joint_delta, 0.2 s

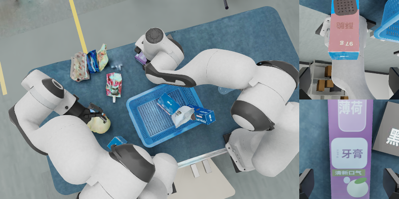R joints 30 31 2 -109 -2 139 -45, 537 84 79, 0 0 -100, 55 -83 0, 74. L joints 45 8 -15 -120 1 71 -48, 273 414 258, -71 -43 -56, 53 -85 -1, 85. Camera 204 208 1158, 14 -4 -99, -29 -96 0

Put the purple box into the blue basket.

R497499501493501507496499 L500500500500500500500501
